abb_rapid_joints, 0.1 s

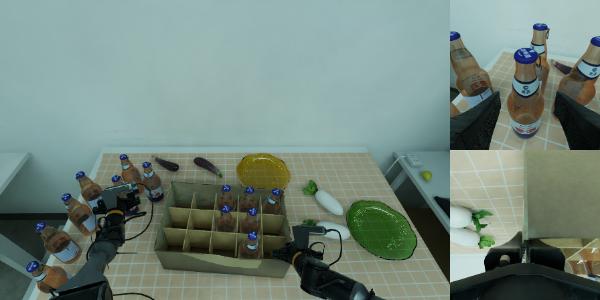R joints 48 74 -41 -46 43 81, 270 -159 148, 63 -4 -77, 6 100 0, 4. L joints 16 91 -46 0 -19 -1, 445 424 184, 89 28 -37, 30 -95 -1, 64. Camera -51 59 905, 70 -1 -71, -1 -100 1
T_ROB_R: MoveAbsJ [47.6,74.5,-41.3,-45.9,43.2,81.4], vmax, fine, tool0;
T_ROB_R: g_MoveTo 4.0;
T_ROB_L: MoveAbsJ [16.2,90.8,-46.0,-0.5,-18.8,-1.4], vmax, fine, tool0;
T_ROB_L: g_MoveTo 63.9;

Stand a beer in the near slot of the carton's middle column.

T_ROB_R: g_MoveTo 0.0;
T_ROB_L: MoveAbsJ [16.3,90.8,-46.5,-1.2,-18.4,-1.2], vmax, fine, tool0;
T_ROB_L: g_MoveTo 64.2;
